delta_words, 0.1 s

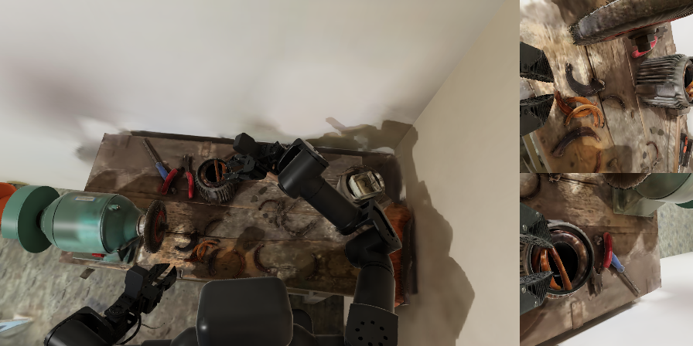R -111 988 469, -70 69 18, 24 0 97, 29. L -285 1073 173, 29 70 65, 91 0 -41, 16. Camera 1154, 0 91 42, 100 0 0

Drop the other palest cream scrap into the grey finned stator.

R right 39 up 3 near 4 tipaway 0 open 1 L right 0 tipaway 0 open 1
